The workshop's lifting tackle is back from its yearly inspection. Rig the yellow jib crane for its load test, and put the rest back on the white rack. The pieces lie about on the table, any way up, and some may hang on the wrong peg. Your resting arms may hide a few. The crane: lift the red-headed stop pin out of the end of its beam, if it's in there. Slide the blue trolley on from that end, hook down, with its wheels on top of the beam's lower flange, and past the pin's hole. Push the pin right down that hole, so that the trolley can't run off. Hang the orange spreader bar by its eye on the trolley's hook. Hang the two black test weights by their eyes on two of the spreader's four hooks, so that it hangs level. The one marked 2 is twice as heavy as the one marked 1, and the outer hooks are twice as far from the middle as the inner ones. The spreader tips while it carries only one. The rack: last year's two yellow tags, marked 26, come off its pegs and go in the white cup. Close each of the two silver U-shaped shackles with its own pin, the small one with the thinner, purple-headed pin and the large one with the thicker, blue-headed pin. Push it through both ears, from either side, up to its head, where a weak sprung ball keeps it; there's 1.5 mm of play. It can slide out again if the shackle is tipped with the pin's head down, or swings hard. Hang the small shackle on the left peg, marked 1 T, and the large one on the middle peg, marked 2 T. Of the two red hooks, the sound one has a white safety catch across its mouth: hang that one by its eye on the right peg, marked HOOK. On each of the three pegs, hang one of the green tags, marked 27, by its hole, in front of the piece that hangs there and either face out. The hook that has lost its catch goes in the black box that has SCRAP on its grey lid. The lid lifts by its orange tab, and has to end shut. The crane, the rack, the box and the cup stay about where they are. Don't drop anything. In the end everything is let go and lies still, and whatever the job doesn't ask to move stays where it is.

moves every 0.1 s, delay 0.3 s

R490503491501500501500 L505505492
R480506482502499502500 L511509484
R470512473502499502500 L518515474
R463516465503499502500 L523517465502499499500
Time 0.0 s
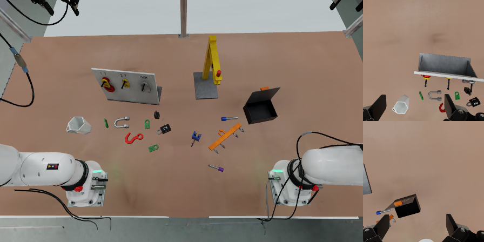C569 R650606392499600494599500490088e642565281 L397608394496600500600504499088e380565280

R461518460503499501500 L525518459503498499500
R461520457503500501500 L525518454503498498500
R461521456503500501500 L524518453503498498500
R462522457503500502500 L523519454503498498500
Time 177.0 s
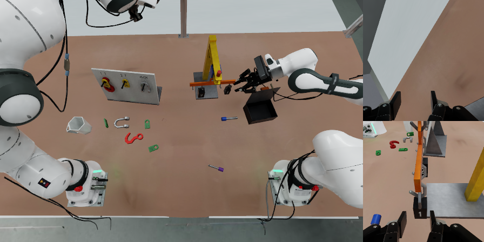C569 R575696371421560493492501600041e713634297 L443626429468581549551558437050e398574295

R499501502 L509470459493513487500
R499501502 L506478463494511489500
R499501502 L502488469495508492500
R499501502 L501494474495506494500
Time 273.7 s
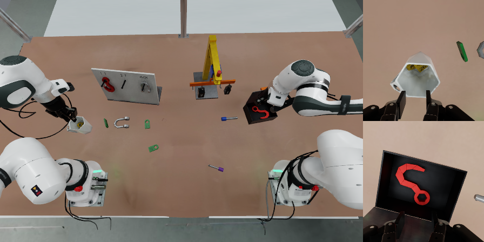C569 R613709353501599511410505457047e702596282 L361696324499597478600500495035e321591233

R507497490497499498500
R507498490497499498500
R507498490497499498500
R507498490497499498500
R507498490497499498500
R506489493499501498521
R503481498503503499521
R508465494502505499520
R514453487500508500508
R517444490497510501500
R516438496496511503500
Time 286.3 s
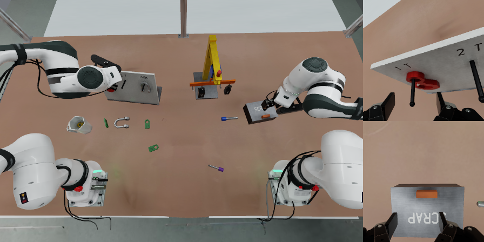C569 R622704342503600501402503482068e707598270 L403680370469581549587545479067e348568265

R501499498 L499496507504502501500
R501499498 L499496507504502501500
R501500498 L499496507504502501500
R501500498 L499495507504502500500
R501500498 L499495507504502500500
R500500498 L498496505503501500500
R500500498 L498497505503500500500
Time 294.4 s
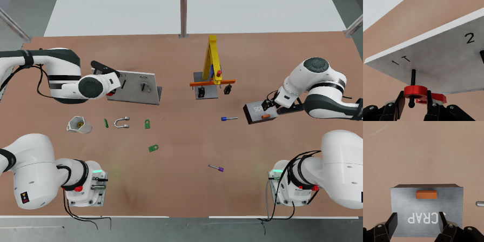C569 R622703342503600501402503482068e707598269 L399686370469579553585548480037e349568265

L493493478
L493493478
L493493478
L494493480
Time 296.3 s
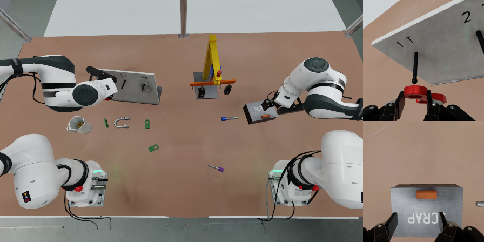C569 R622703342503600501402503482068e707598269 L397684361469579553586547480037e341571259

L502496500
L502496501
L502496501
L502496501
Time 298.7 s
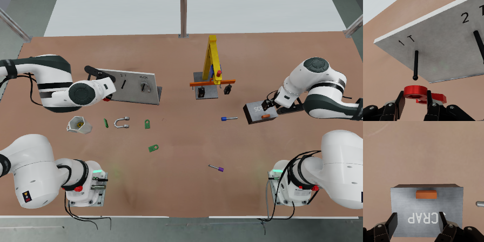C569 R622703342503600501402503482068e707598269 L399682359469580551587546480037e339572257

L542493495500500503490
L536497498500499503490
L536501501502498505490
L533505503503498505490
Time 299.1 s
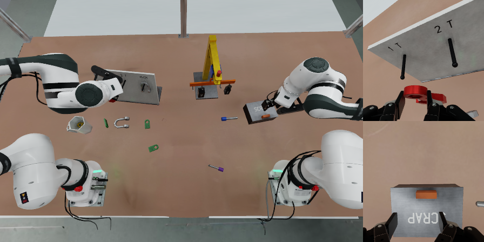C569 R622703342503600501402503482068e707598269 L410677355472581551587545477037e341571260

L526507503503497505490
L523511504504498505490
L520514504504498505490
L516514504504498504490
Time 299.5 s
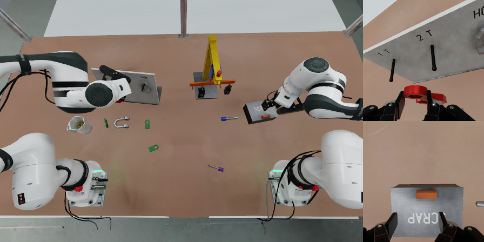C569 R622703342503600501402503482068e707598269 L418676354471581551586546476037e346569264

L513514507503498503490
L511514509503498502490
L510513511503498501490
L509513511
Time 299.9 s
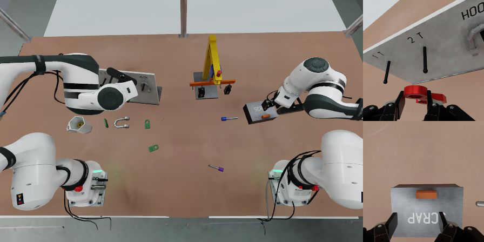C569 R622703342503600501402503482068e707598269 L421678354468579552584549477037e352566266

L508514512
L507514513
L506513513
L506512512
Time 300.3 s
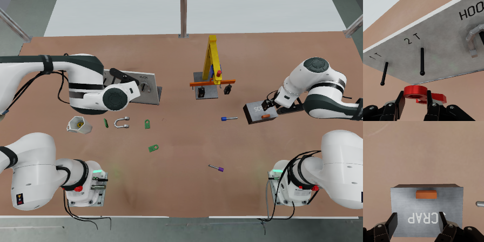C569 R622703342503600501402503482068e707598269 L422680355467579552584550478037e357565267

L506510511
L506509509503500500490
L506508509503500500490
L505507508503500500490
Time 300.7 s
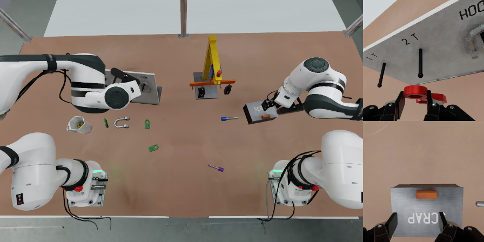C569 R622703342503600501402503482068e707598269 L422681356466579551584550478037e359565268

L505507508503500501490
L505507508503500501490
L505507508503500501490
L505507508503500501490
L505507508503500501490
L505507508503500501490
L504505507503500501490
L503503505
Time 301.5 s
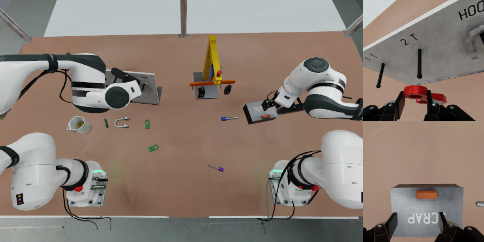C569 R622703342503600501402503482068e707598269 L422682357467579551584550478037e360565268

L502501503
L502499502
L502499501
L502499500
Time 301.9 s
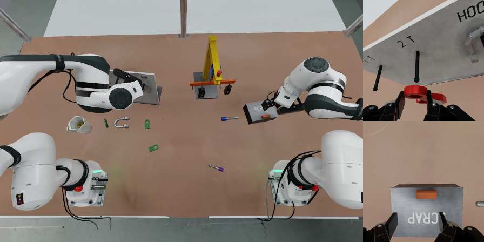C569 R622703342503600501402503482068e707598269 L423684358465578552583551479037e364564269

hold
hold
hold
hold
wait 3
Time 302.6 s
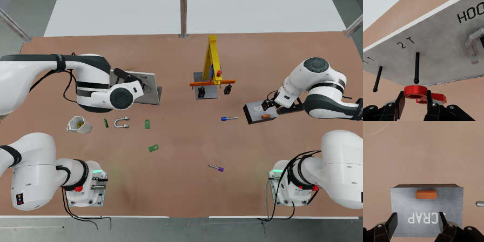C569 R622703342503600501402503482068e707598269 L423683359465578553583551479037e364564269

hold
hold
L499501502
L500501505
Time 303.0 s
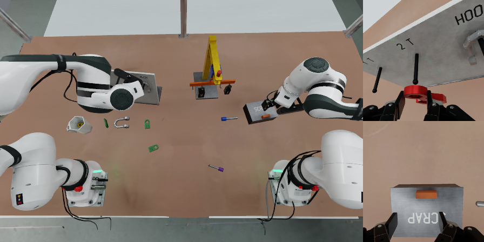C569 R622703342503600501402503482068e707598269 L424683359466577554583551480037e364564270

L501502510
L502503514
L503504518
L503504521
L504504522
L504504523
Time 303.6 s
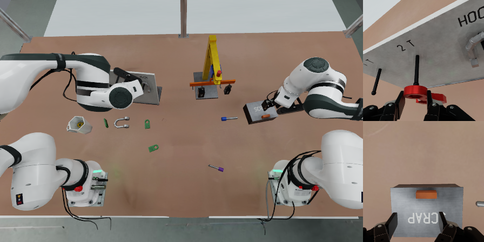C569 R622703342503600501402503482068e707598269 L424684361467578553584550480037e365564270

L504503523
L503503523
L503502518
L502502517
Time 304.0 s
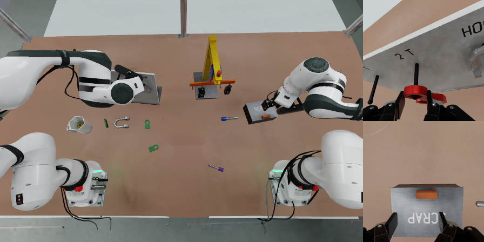C569 R622703342503600501402503482068e707598269 L424685365467578553585550481037e369564272

L502501516
L502501516
L501501513
L501503511
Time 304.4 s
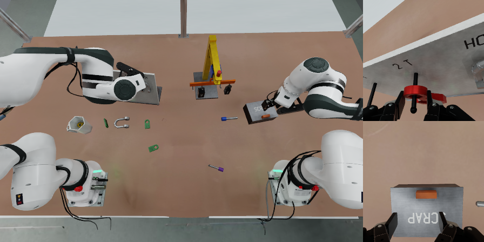C569 R622703342503600501402503482068e707598269 L425686369466577554585550481037e374564273

L501505510
L501506509
L500506508
L500504507
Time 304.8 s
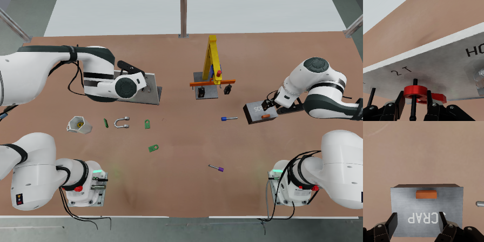C569 R622703342503600501402503482068e707598269 L425687372466577554584550481037e376564274

L500502506
L501502505
L501502505
L501502505
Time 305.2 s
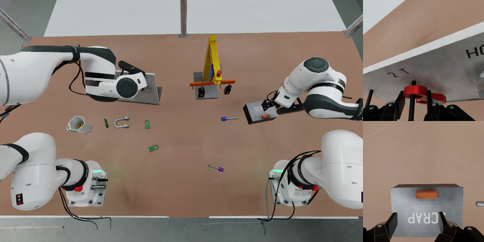C569 R622703342503600501402503482068e707598269 L425688372466577554584551481037e378564275

L501502505
L501502505
L501502505
L501502504
L500501503
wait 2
L500500498
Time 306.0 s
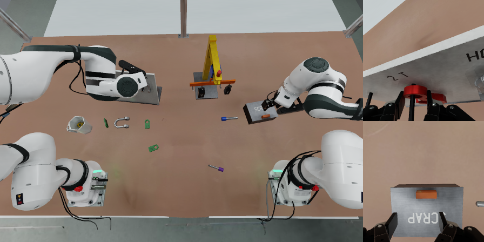C569 R622703342503600501402503482068e707598269 L425688374466577554584551480037e379564275

L500500497
L500500497
L500500497
L500500497
L500500497
L500500497
L500500497499499499514
L500500497499499499511
L500500497499499499511
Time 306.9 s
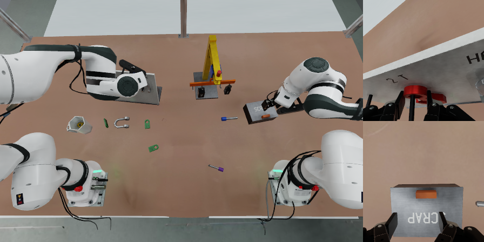C569 R622703342503600501402503482068e707598269 L425688374466577554583551479037e380564275

L500500497499499499508
L499500498
L499500498
hold
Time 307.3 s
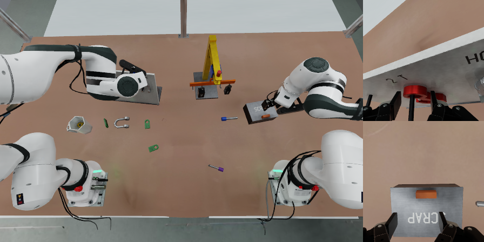C569 R622703342503600501402503482068e707598269 L426688374466577554583551479049e380564275

hold
hold
hold
hold
L504489492
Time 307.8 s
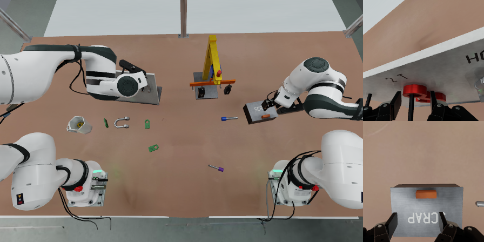C569 R622703342503600501402503482068e707598269 L426689374466577553584551480048e380564275

L509478485
L510472482
L510468481
L506472484
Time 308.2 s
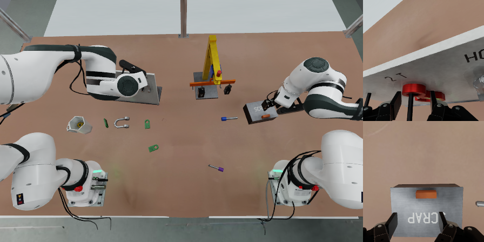C569 R622703342503600501402503482068e707598269 L427688373466578553584550479048e379564274

L503478486
L500487490
L499493492
L498496493
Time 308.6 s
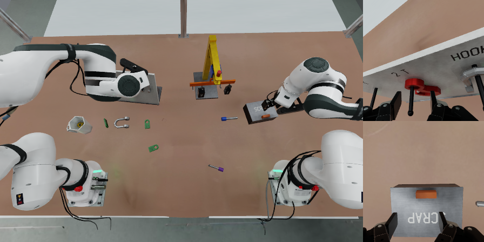C569 R622703342503600501402503482068e707598269 L430681369467578553584550479048e374563272

L497497493
L497497493
L498497493
L498497493
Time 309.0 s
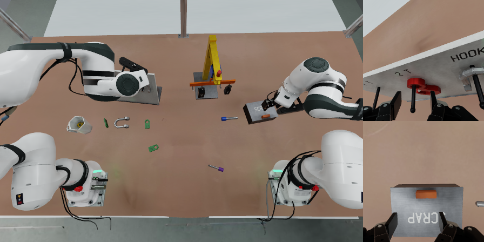C569 R622703342503600501402503482068e707598269 L430679369467578553584550479048e372563272

L498497493
L498497493
L498497493
L498498494
L498498495
L498500497
L498500498
L498501499
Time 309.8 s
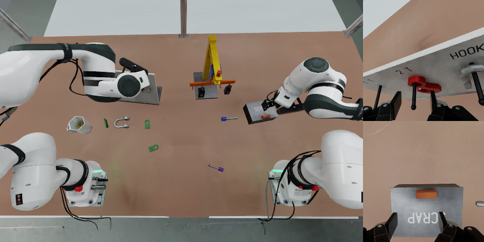C569 R622703342503600501402503482068e707598269 L430679367466577553583551479048e372563272

L498501499
L498501499
L498501499
L498501499
L498501499
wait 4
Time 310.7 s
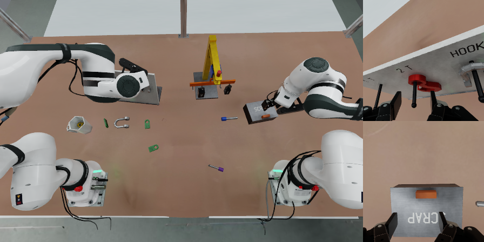C569 R622703342503600501402503482068e707598269 L430679367466578553584551479048e371563272

hold
hold
hold
L501500501500503502529
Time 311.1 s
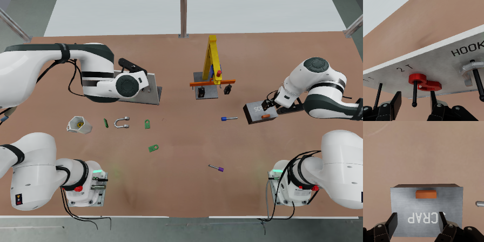C569 R622703342503600501402503482068e707598269 L430679367466578553584550479048e370564272

L502500501500507504529
L503500501498514509528
L505499502498520512517
L506499504498523514500
L507498504498525515500
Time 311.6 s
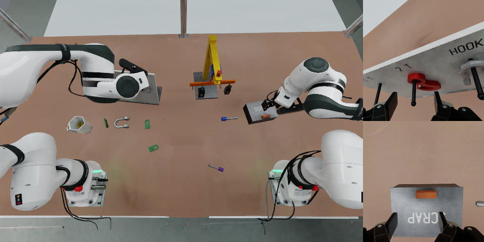C569 R622703342503600501402503482068e707598269 L430679366466578553582552475072e370564272

L508499504497526515500
L509499504497527515500
L511499503497527514500
L511499503497527514500
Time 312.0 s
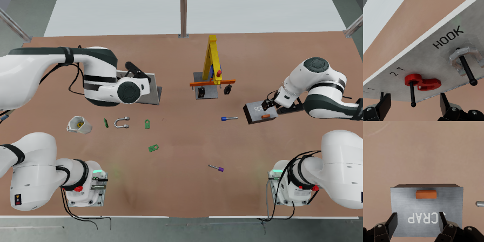C569 R622703342503600501402503482068e707598269 L431679366467575557567561458077e371564272

L512499502497527514500
L512499502497527514500
L512499502496527514500
L512499502496527514500
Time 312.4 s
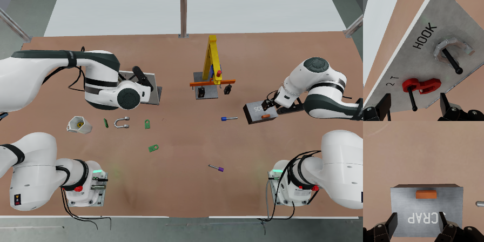C569 R622703342503600501402503482068e707598269 L434680366471573562545567441077e370564272

L512499502496527515500
L512499502497527514500
L513500502497527514500
L513500502497527514500
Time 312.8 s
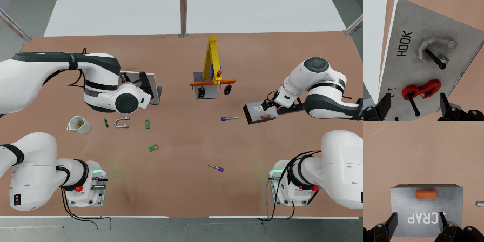C569 R622703342503600501402503482068e707598269 L437680365476572565519569430077e369564272

L512500502496527515500
L512500502496527515500
L512499502496527514500
L512500502497527514500
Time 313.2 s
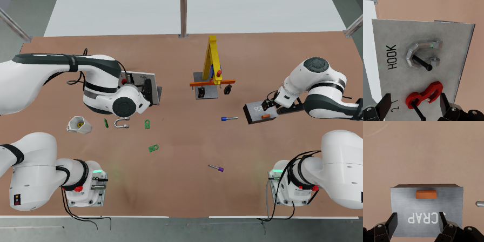C569 R622703342503600501402503482068e707598269 L440680365481572567492567426077e369564272

L511500501497527514500
L511500501497527514500
L511500501496527515500
L511499501496527515500
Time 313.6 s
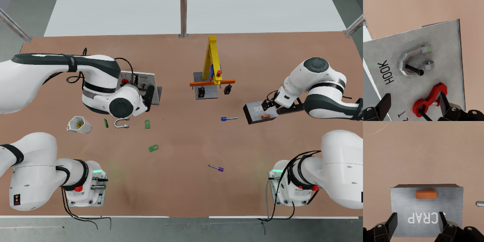C569 R622703342503600501402503482068e707598269 L443680365486572568468561428077e368564272

L511499501497527514500
L511499502497527514500
L510499502497527514500
L509499502497527514500
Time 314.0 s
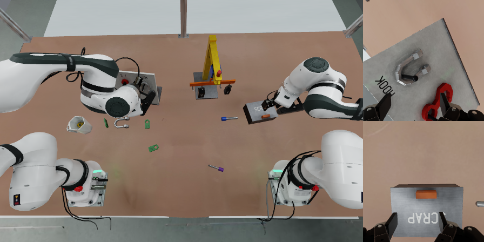C569 R622703342503600501402503482068e707598269 L446681365493575566440550437077e367564272

L509498502497527514500
L509498502497527514500
L509498502497526514500
L508498501497526514500
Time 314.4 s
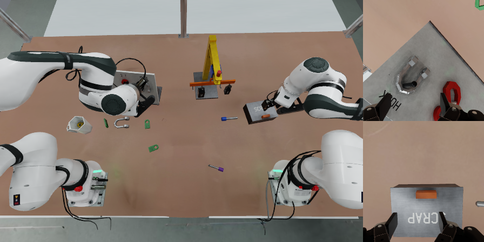C569 R622703342503600501402503482068e707598269 L449681364498577564420538453077e366564273

L508498501496526515500
L508498501496525515500
L508498502496525514500
L508497503496525514500
